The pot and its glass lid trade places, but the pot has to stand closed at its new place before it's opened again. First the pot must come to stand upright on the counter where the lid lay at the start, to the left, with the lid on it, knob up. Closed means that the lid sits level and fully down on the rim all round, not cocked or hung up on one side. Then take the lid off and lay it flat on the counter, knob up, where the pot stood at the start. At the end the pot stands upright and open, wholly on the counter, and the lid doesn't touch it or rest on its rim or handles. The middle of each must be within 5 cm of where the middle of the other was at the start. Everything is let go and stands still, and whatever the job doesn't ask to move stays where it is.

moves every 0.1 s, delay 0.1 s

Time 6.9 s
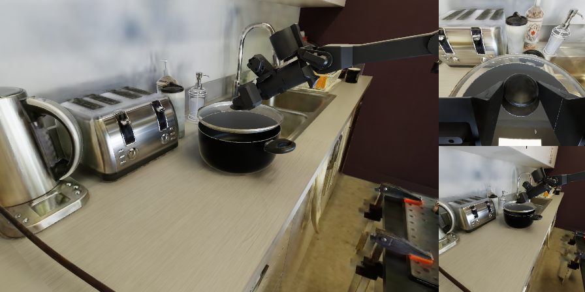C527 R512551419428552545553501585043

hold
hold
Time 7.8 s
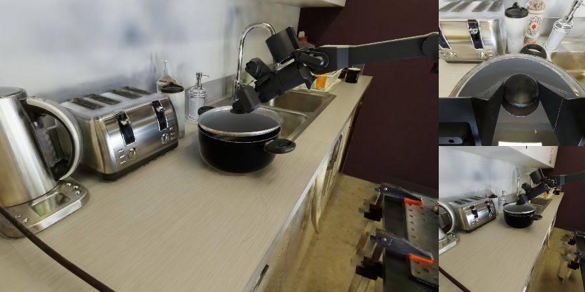C527 R512554419430557544554501584043

R498504501
R497503502
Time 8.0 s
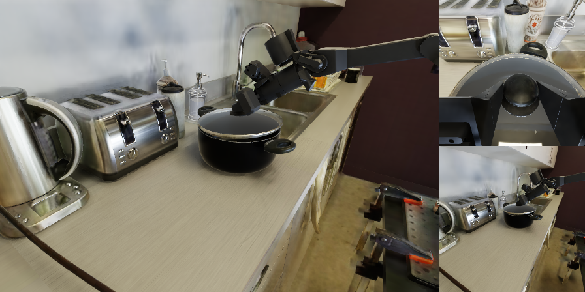C527 R512556419430557544554501584043

R498504501501500502490
R500506500502500503490
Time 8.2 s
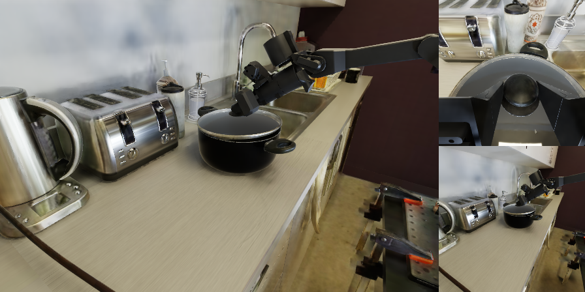C527 R511556419430556544554501584043

R501508500502500503490
R501507500502500503490
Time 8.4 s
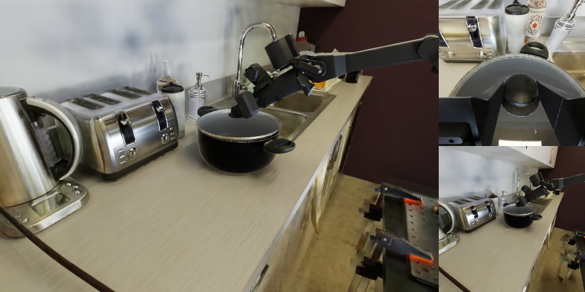C527 R511557419429554545554501584043

R501507499
R501505500
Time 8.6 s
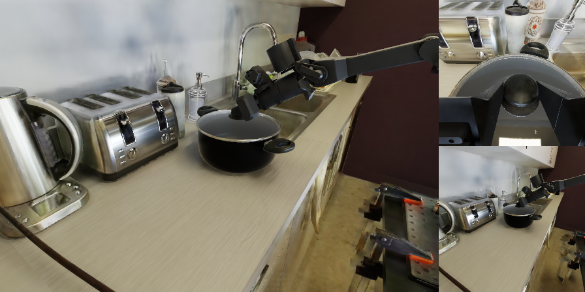C527 R511558419428552545554501584043

R500504500
R500503500
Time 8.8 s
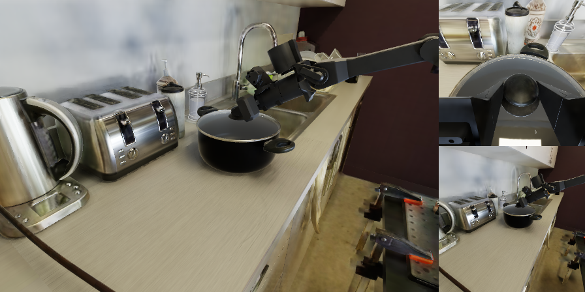C527 R511558419427551546554501584043

R501504500
R501504500
R501504500
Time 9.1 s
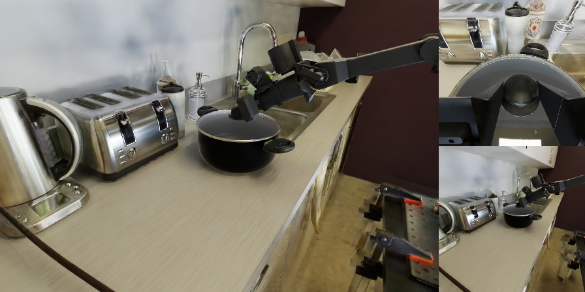C527 R511558419427551546554501584043

R500503500
R500503500
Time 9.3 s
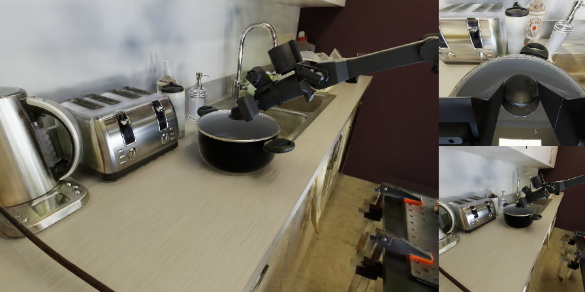C527 R511558419427551546554501584043

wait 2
R500501500500500500540
R500500500500500500540
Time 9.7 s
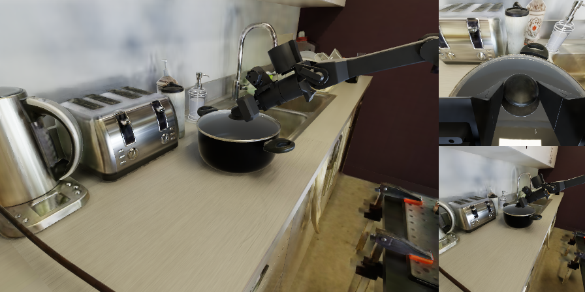C527 R511558419427551546554501584043

R500501500500500500540
R500500499500500500521
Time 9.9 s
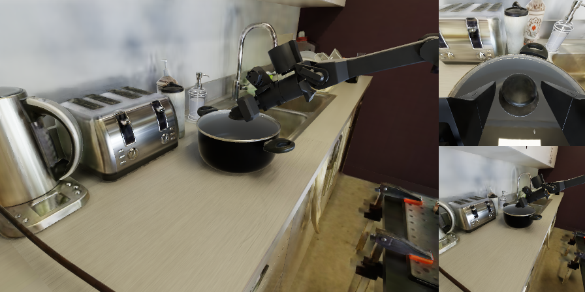C527 R512558419427551546554501584075

hold
hold
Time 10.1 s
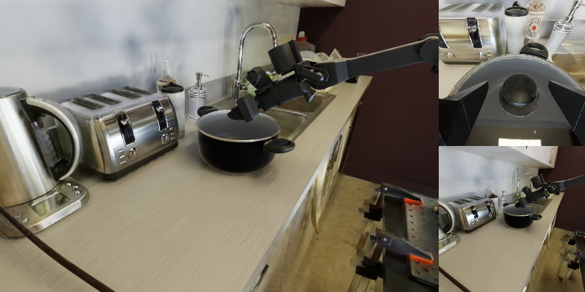C527 R512558419427551546554501584086

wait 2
R507497496498500498500
R514494492497500496500
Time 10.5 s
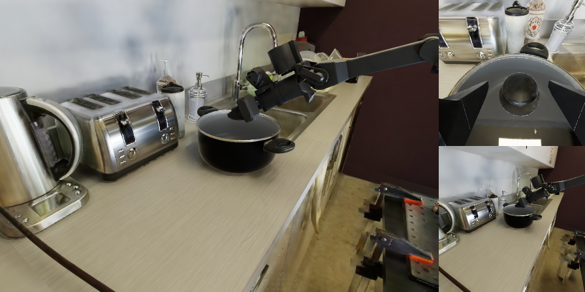C527 R512559419428552546554501584086

R524491483495502492500
R530492475493503489500
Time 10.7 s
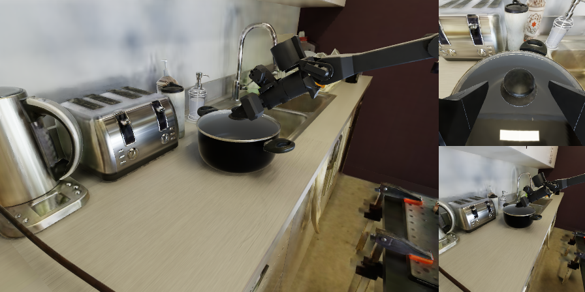C527 R515557417430555544554501584086

R531497467491508488500
R528503463490511488500
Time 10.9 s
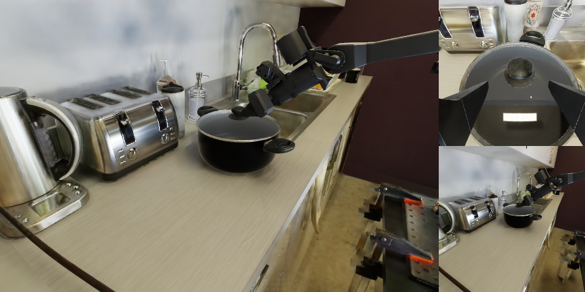C527 R521555411436563543557501582086

R527506461489514488500
R527507460489514488500
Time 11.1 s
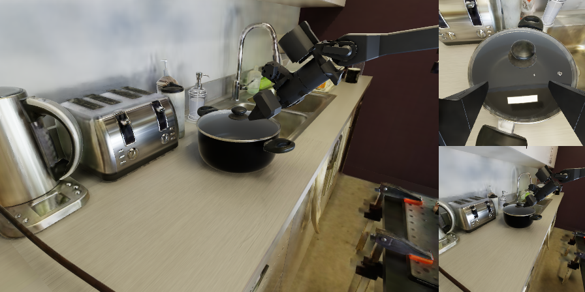C527 R527556403445571543564502577086

R526505461490514488500
R526505462490514488500
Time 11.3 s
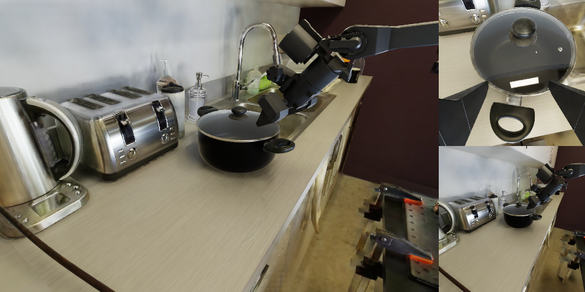C527 R532558395456579543571502570086

R520504470492511491500
R514504478494508493500
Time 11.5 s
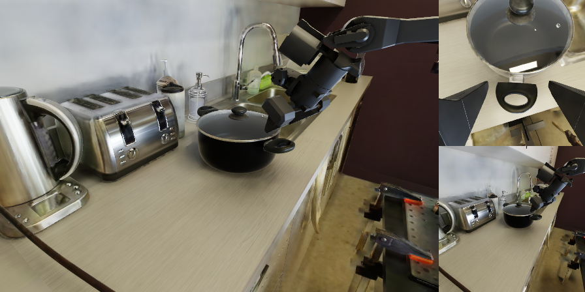C527 R537558387466585541578501563086

R507501491497503497500
R502500497
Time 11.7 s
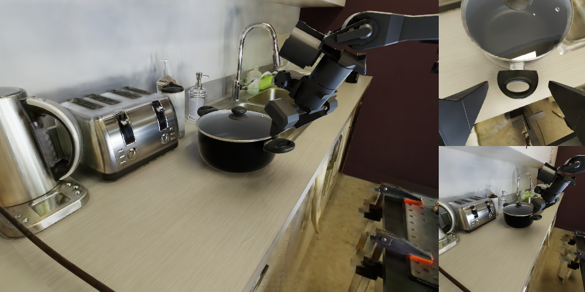C527 R539559383471587539580500560086

hold
hold
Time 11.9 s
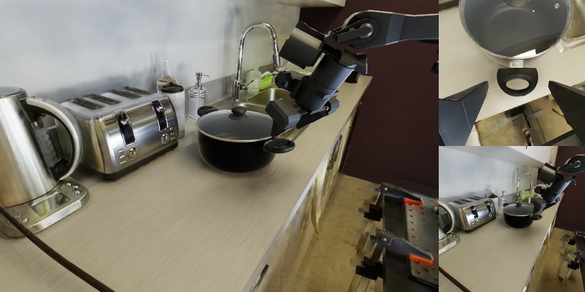C527 R540559383472588539580500559086

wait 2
R500508500
R500516500
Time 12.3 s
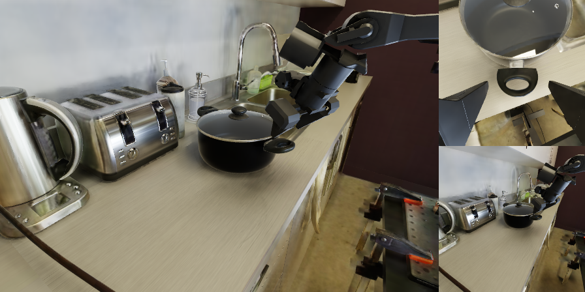C527 R540559383471588539580500559086

R500525501
R500528502
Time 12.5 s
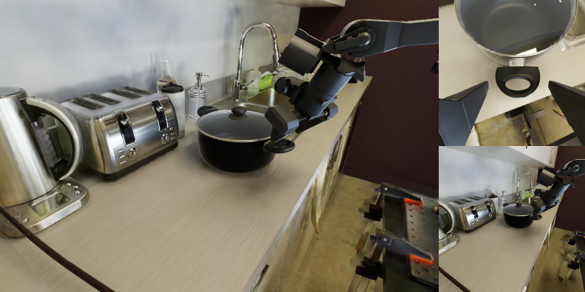C527 R540563383472588539580500559086

R496522507
R492514511
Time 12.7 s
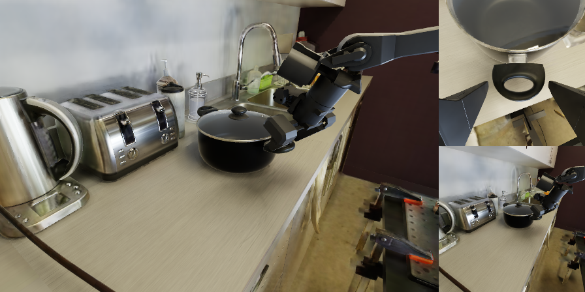C527 R540568383472588539580500559086

R490507512
R491504511
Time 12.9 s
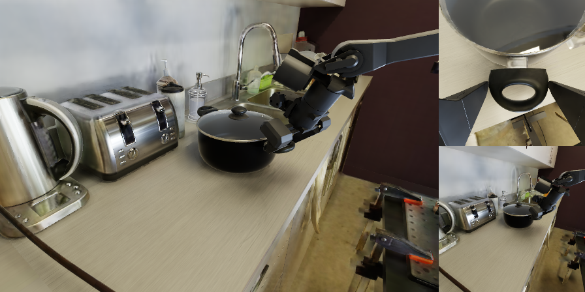C527 R538571386472588539581500559086

R495501506
R498500502
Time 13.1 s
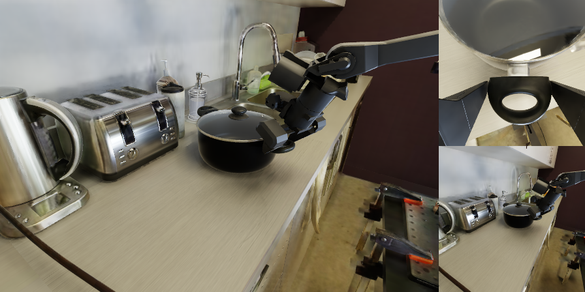C527 R536572388472588539580500559086

R500499501500500500460
R500500501500500500460
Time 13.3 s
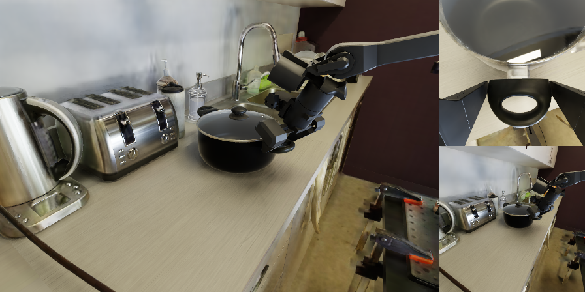C527 R536572388471588539580500559086

R500500501500500500460
R500500500500500500460
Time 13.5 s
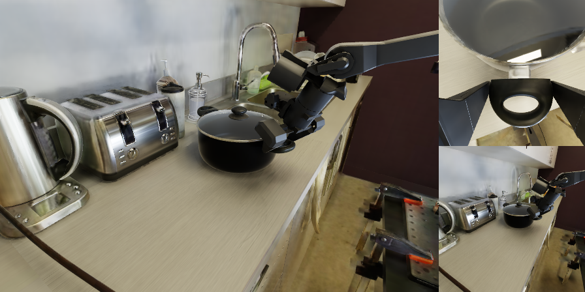C527 R536572388471588538580500560081

R500500500500500500460
hold
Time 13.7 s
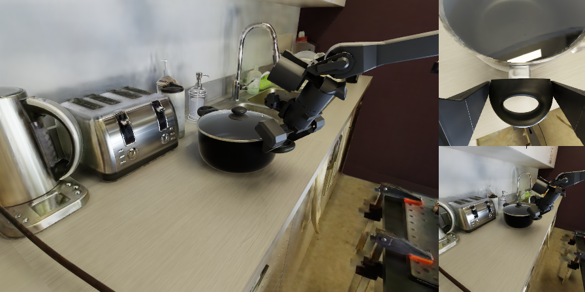C527 R536572388471588538580500560081

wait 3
R503497495500498500490
R506495489500496500490
R509496482500493500490
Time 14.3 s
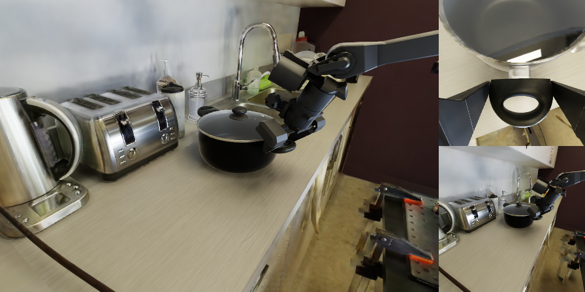C527 R537572388471588538580500560081

R510495476501490500490
R508497471501487500490
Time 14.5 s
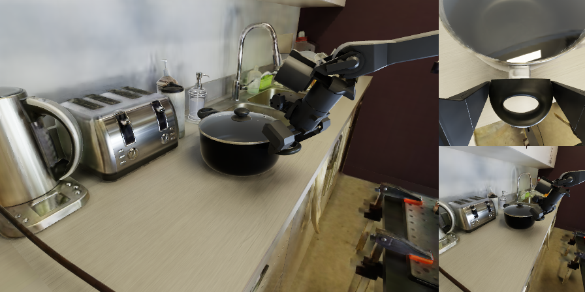C527 R539571384470588537577499564081

R505498469500485501490
R501499470500483501490
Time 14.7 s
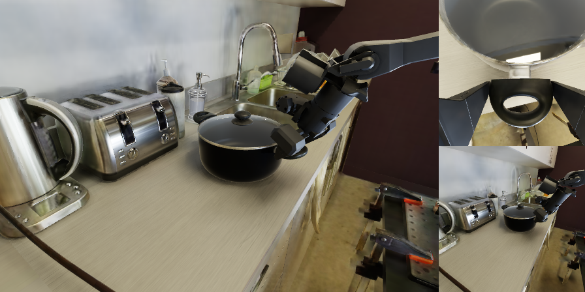C527 R541571378467588534571499571081

R498498471500482501490
R494498472500482501490
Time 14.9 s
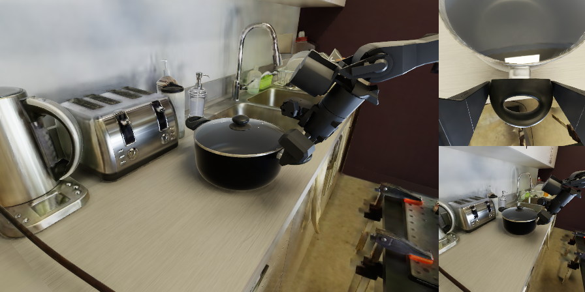C527 R541571372463588530562499578080

R492498474500483501490
R489497476500483500490
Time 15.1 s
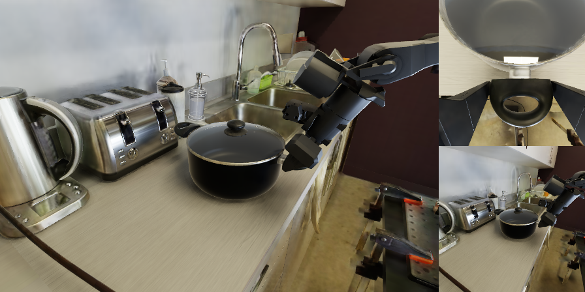C527 R540571367460588525552499585080

R487497477500482501490
R483497478500482501490
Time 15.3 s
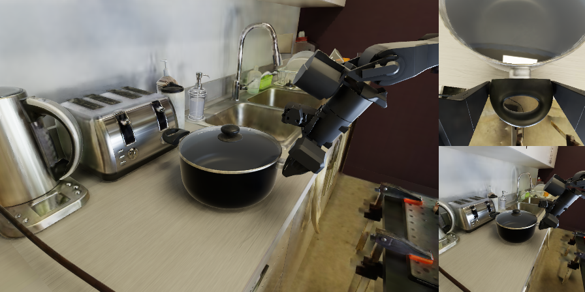C527 R538571363458588520542499591080

R482498479500482501490
R479496480500482501490
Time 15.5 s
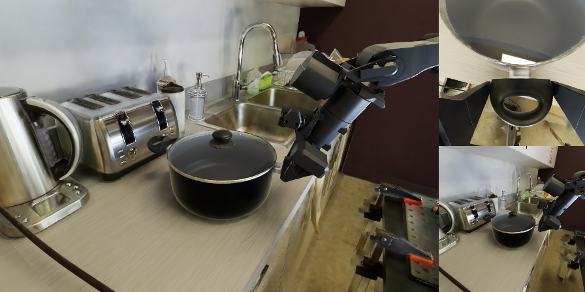C527 R534571359455588515531500595080

R478497480500482501490
R478499482500484501490
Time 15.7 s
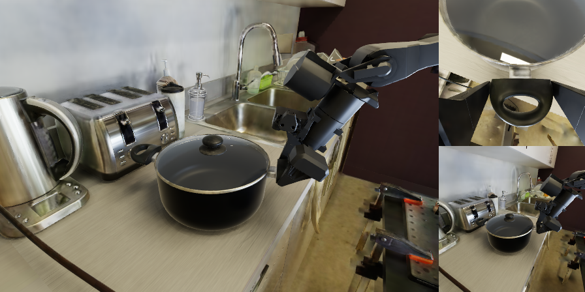C527 R530571355454588509519500598080

R480501484500486501490
R484503489500489501490
